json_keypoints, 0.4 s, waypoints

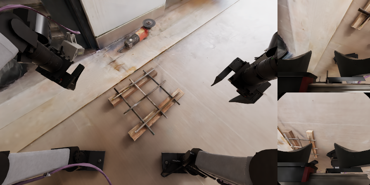R 269 -355 188, 22 -11 -97, -73 -68 -9, 86. L 292 289 187, 24 4 -97, -46 -88 -15, 87. Camera 68 -15 578, 43 0 -90, 3 -100 1
{"right": {"points": [242.9, -342.8, 304.5, 308.2, -319.5, 193.1, 230.7, -391.3, 183.2]}, "left": {"points": [263.6, 284.5, 303.4, 267.4, 242.7, 179.0, 316.4, 336.0, 194.8]}}

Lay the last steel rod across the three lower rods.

{"done": true}
